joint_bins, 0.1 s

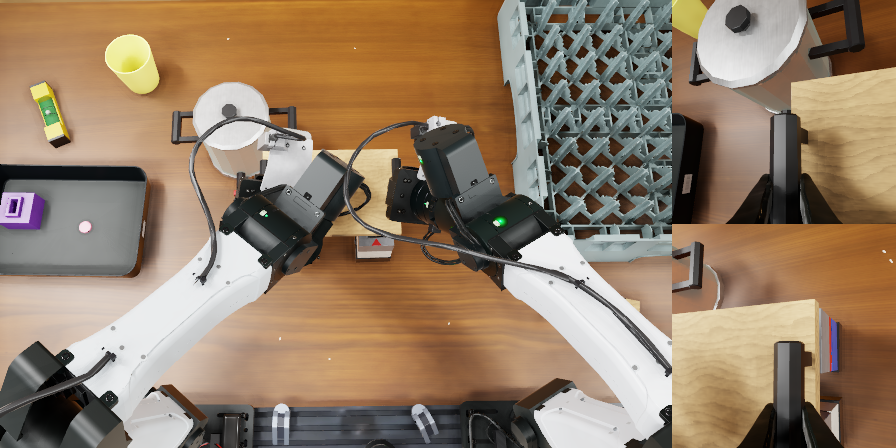R joints 29 79 56 -28 -2 35, 320 -60 169, 52 35 -78, 1 -92 -40, 14. L joints -38 86 62 -43 -40 -24, 320 124 171, 63 29 -72, 1 -93 -37, 14. Camera 33 24 898, 30 0 -95, -1 -100 -1

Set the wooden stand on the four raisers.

128 130 128 128 128 128 0 128 129 127 129 128 129 0
